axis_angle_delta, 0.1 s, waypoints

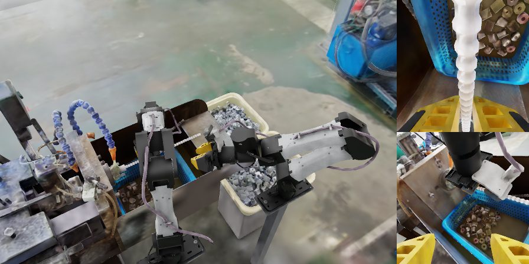R 195 23 196, 62 72 -31, 63 -70 -34, 52. L 344 164 95, 16 30 -94, -99 0 -16, 10. Camera -367 354 1105, 55 -33 -77, -51 -86 1

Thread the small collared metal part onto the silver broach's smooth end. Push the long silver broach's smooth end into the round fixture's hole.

right position: 0.0 0.0 0.0; rotation: 0.08 0.25 0.97 0.4; gripper: 5.1
left position: 0.0 0.9 -0.1; rotation: -0.67 -0.63 -0.39 0.5; gripper: 0.0
